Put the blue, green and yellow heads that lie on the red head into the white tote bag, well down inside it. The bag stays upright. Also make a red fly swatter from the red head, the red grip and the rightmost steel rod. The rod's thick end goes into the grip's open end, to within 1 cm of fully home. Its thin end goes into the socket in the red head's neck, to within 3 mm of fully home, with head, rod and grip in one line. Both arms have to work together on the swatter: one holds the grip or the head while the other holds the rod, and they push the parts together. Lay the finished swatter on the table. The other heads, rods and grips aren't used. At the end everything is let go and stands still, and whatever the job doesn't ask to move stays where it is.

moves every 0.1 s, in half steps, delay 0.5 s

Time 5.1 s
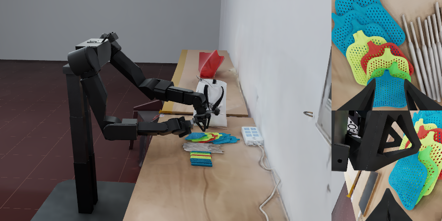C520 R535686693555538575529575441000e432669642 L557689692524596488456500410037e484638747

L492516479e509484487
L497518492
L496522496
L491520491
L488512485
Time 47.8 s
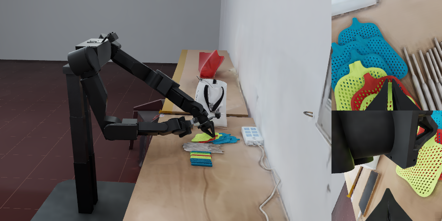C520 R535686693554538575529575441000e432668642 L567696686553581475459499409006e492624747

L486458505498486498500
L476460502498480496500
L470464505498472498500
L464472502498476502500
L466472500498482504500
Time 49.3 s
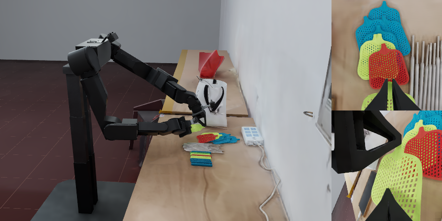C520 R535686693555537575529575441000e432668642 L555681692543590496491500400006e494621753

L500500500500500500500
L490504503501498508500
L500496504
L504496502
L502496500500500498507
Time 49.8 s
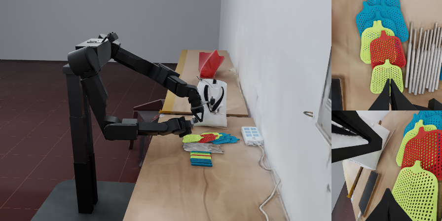C520 R535686693555537575529575441000e432668642 L550675692532595496490500401000e496616754

L508522501500502502524
L512542501501506506524
L511558511503500510516
L501542506503498508500
L500532498501500508525
L504526496501502506525
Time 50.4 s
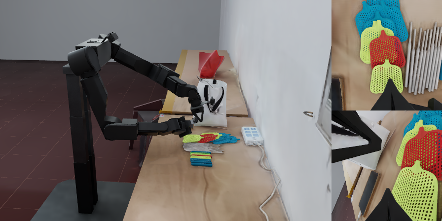C520 R535686693555537575529575441000e432668642 L551677692530595495487500401015e496617753

L504528500500500504514
L500526500500500504500
L498526498501500506500
L498524496
L500520496500500504500
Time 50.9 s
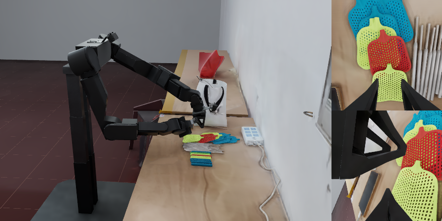C520 R535686693555537575529575441000e432668642 L552685693525597497485501401047e495618751

L498522498
L498520498
L496516496
L493510495
L495506494
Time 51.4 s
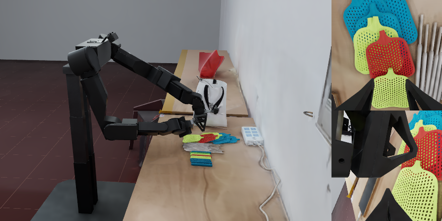C520 R535686693555537575529575441000e432668642 L553689693523597497483501401048e495619749

L495504494
L495504492
L495504494
L495504494
L498504498
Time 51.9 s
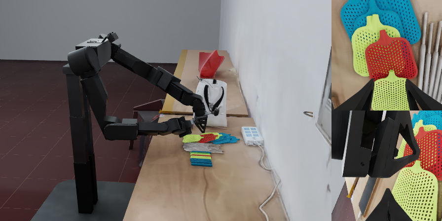C520 R535686693555537575529575441000e432668642 L553691693523597497483501401048e495619748

hold
hold
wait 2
L502510498500502502495
L502520496498502504495
L502528500500500504495
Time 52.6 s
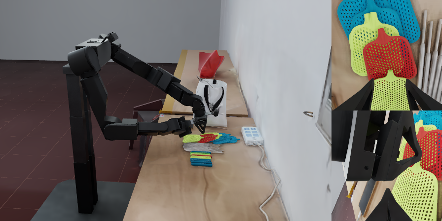C520 R535686693555537575529575441000e432668642 L553692693522597497484501401048e494620747

L502528504500498502495
L503520506500498502495
L502516504500500502495
L504514504502500500495
L502514502502498500495
L500516502500500500495
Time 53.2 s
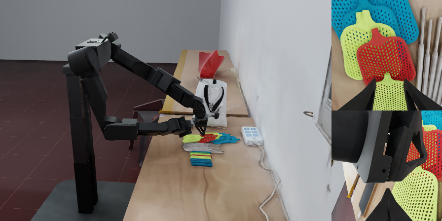C520 R535686693555537575529575441000e432668642 L553696692521598496482500402039e494620744

L500518502500500500495
L501516506500498502495
L500508502
hold
hold
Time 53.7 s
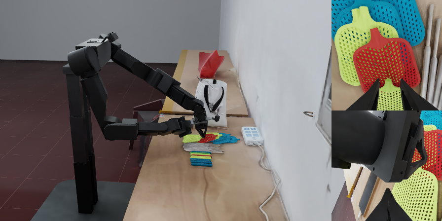C520 R535686693555537575529575441000e432668642 L554699691520598496481499402029e493621741

hold
hold
L502498502500500500495
L500498502500500500495
L502498502500500500495
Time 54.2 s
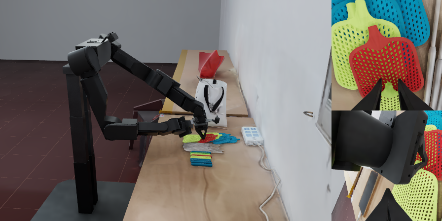C520 R535686693555537575529575441000e432668642 L554701692519598496482499402024e493622740

L502498500500500498495
L502498502500500498495
L500498500500502500495
L500500502500500500495
L500500502500500500495
L500500502500500500495
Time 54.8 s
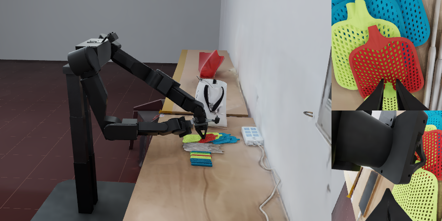C520 R535686693555537575529575441000e432668642 L554701692520598496482499402014e493622740

L500498500500500500495
L500498498500502500495
L500498498500502500507
hold
hold
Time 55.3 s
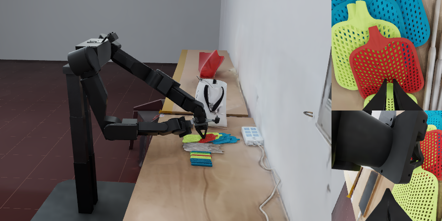C520 R535686693555537575529575441000e432668642 L554701692520598496482499402009e493622740

hold
hold
hold
hold
L500484500
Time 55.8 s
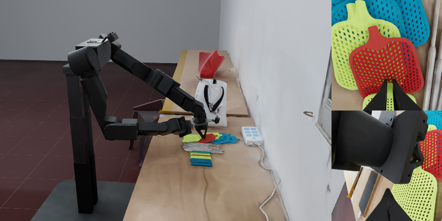C520 R535686693555537575529575441000e432668642 L554701692520598496482499402008e493622740

L498468500
L506456501500498498500
L521448506500494496500
L528442503502492496500
L530442503502492496500
L524448502500494496500
L514452499500496498500
L502456498
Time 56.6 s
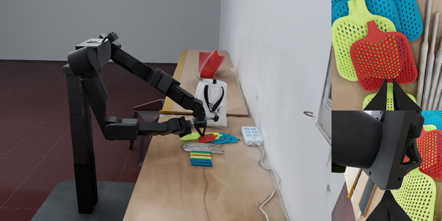C520 R535686693555537575529575441000e432668642 L553694691518598496485499401008e494619742

L501458506
L497458508
L494458505500500498507
L488458501
L486460501
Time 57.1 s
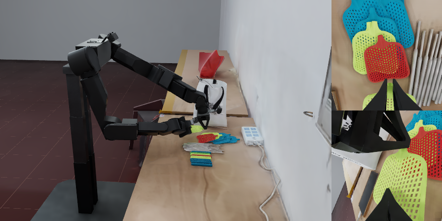C520 R535686693555537575529575441000e432668642 L555685691519598498489500401009e496615744

L482464502
L480468502
L476470502
L476472502
L484464502
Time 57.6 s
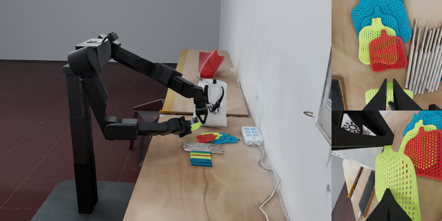C520 R535686693555537575529575441000e432668642 L552677692518598497491499400009e497613749

L490454501
L508436499
L520424498e518432502
L520446500e514446499
L517474508
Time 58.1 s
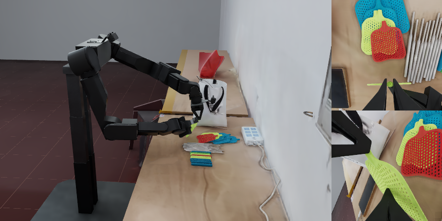C520 R535686693554538575529575441000e432668642 L545672693517598497491499400009e498610754

L505502510
L501508510
L501508510
L501508510
L501508508
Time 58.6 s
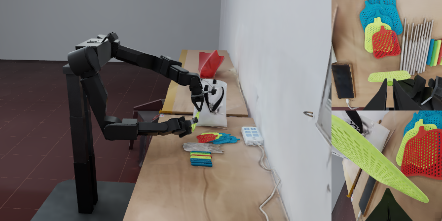C520 R535686693554538575529575441000e432668642 L547659691519598496489499401009e500602755

L500506504
hold
hold
hold
L495472511499500490500
L490444521498500480500
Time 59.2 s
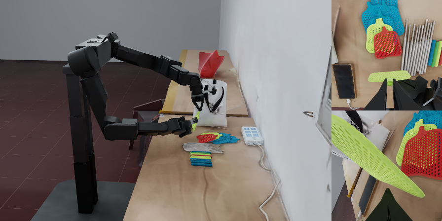C520 R535686693554538575529575441000e432668642 L547660692519598497490499401009e500601757

L484430522496504476500
L488418515495506472500
L485412510497506470500
L483418510497506474500e503450534
R499488472e501494472 L491422513498506476500
R500478444e499492456 L496422519498504480500
R502474419 L498424520496500478500
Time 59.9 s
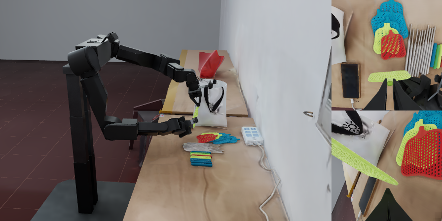C520 R535686693554538575529575441000e432668641 L545651698532595497492500400009e500599764

R506470423496502498500 L506420523498498480500
R507468435496502498500 L512420523498500484500
R510466441496502498500 L519420524498498484500
R509476447490504501514 L523424528499496486500
R505484455484504504508 L527426525499494488500
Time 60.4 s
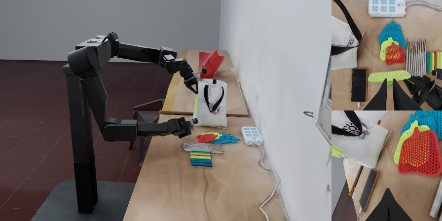C520 R534685685554539575528576441000e432667636 L544635704550586496493500400009e500590771

R502488462482504504506 L533422527499492488500
R502490466481504506500 L540424534499492490500
R501494470477504506500 L545428542499490492500
R500494478478504504500 L545436546497486494500
R498496480479504506509 L547440549497486494500
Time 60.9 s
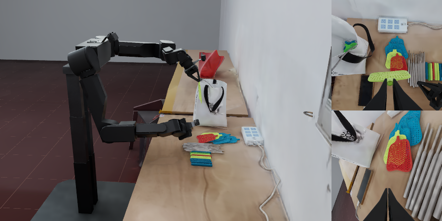C520 R534683671553548570522572434007e431666628 L548618710560580497496500400009e499579777

R495500474475504511509 L550446553498486496500e486460522
R500496478479502506506 L544458552496486498500e488464519
R502492478478502504507 L548462559498486496500
R500498476477502508506 L545480564498488502500
R500496480481502508500 L543488562496486502500
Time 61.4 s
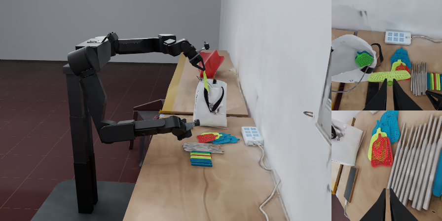C520 R533685664551563558512561422008e431665625 L555606718564577501500502400009e497572781

R502496478481504506506 L543494566496486502500
R502496478479502506506 L543502562496488504500
R498500478479502508500 L543506568495486507500
R501498474477504508507 L544520572495484509500
R499500474477504508507e522478476 L544528572495486509500
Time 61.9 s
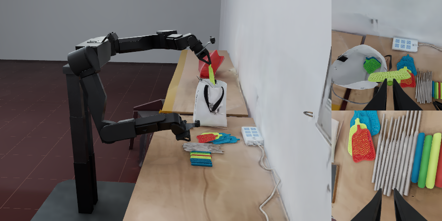C520 R531688657546578543503546411018e432663623 L565602731563577506508502400009e495568786

R500498478479502508500e523476473 L537528563495488509500
R497502470473502511506 L532536559495486511500
R499504468471504513506 L532546553493488513500
R500504484483502508500 L522536538495490509500
R499510474481504510506 L514548523495492511500
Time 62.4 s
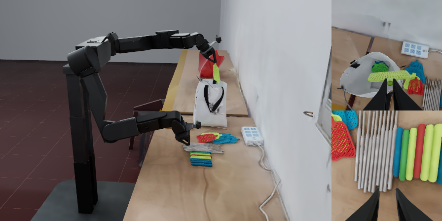C520 R529691650538589523495527404029e436660620 L575606745559580510514502401009e494570790

R494516460473508515506e530470477 L511556509495496513500
R499510472479504512500e529468473 L507548507495496511500
R504500483488498505500 L504554498495496511500
R502502496 L503558486493500511500
R500504500 L503552486493500509500
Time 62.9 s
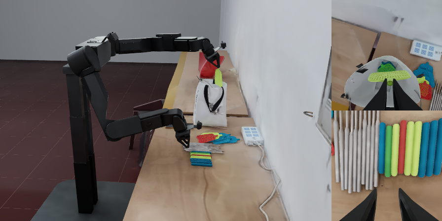C520 R527693644530595503489507401037e440656617 L580616755552585512519502402009e494575791

Re509486485 L501560488495498509500
Re510482481 L503560488495498509500
R503496490 L503546486495500507500
R503496494 L501554486495500507500
L503558488494498505500
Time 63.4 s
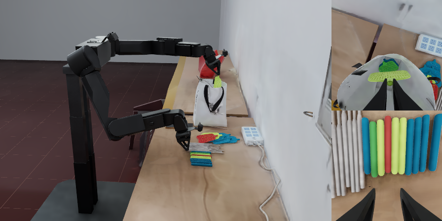C520 R527694642526597497488501401038e443653614 L580630757545589511521502402009e495581790

Re508484483 L503546488494498505500
Re510480479 L499550486495498507500
R501498494 L505540487494498505500
L503542486494498505500
R497502506 L499532488496498504500e503528486
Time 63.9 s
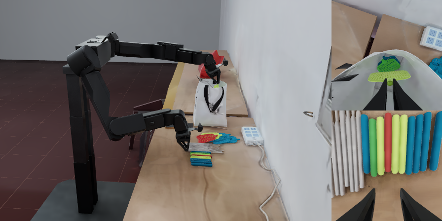C520 R527694642525597497488500401038e445651612 L580643757541591510520502402009e496588788

R497502506e509484485 L501524486e501526488
R499502506e510480483 L505520485
R501494494 L503522486496500502500
R504492498 L501522488
R500496502 L503516490
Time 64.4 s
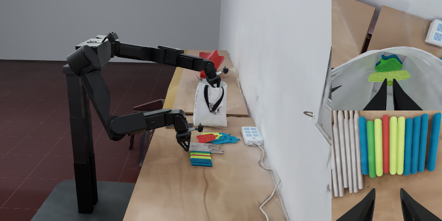C520 R528694641526597496488499401038e446649610 L580652757538592510521502402009e496593786

Re509482485 L503516488
Re510478483 L503516486496498502500
R501498494 L503516486
L503510488
R497504506 L503504488
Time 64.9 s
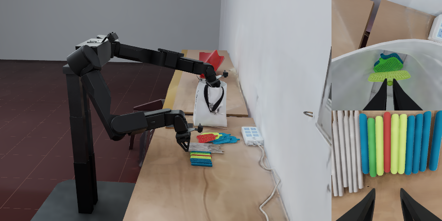C520 R527694641525597496488499401038e447647608 L580657757537592510521502402009e496597785

R496504504 L503502488
R499504506 L503500488
L503500488
L503500486
L501500490
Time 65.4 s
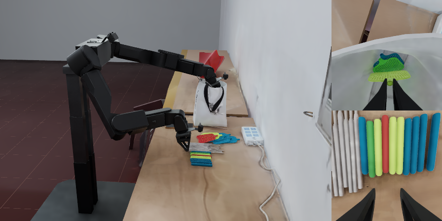C520 R528694641526597496488499401038e448645607 L580660757537593510521502402009e496598784

L501502492
hold
hold
hold
hold
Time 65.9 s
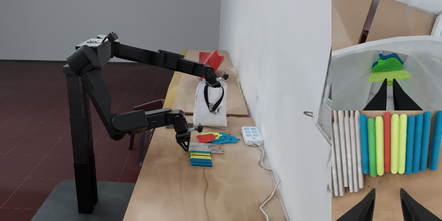C520 R527694641525597496488499401038e448645607 L580659755537593509521501402009e496598783

hold
R498514504500500500480 L500500500498500500518
R499528510502500500480 L500500500498500500518
R495536507500500502470 L500470502500500500511
R492538505500500504482 L498440504502500498500
R490536503501500506495e502502504 L504412504501502494500
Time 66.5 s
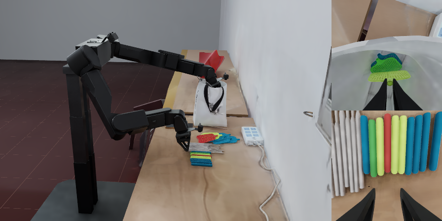C520 R527694641526597496488499401038e448645607 L580660755537593509521501402009e497598783

R488532499501502506500e502498500 L510418499501506490500
R491528495 L509422509503502492500
R499524494 L499426510503502494500
R497528492 L503410510505502491500
R493526495 L507420509503502492500
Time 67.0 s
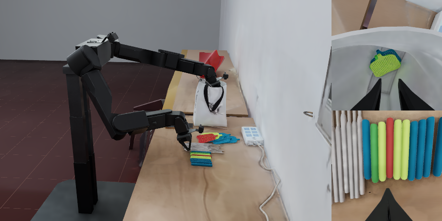C520 R529698643527596498489501401000e449645608 L579654753535594507522499402026e497596783

R502516500 L505424506503502490500
R510508503 L498426504505502489500
R518504500 L498412504507504487500
R518498498 L502422504505504489500
R516502498 L498426498505504485500
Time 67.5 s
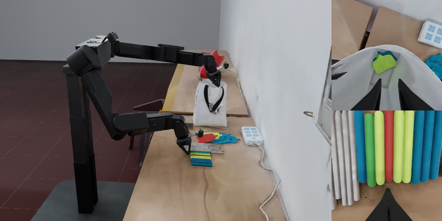C520 R529702641527596496488500401000e450645609 L580637753539592507522498403026e496587786

R514506499 L492428497506502483500
R516506498 L489420489506504481500
R520504498 L488424465504508481500
R522506496 L482446446505512485500
R518506498 L480470446505512491500
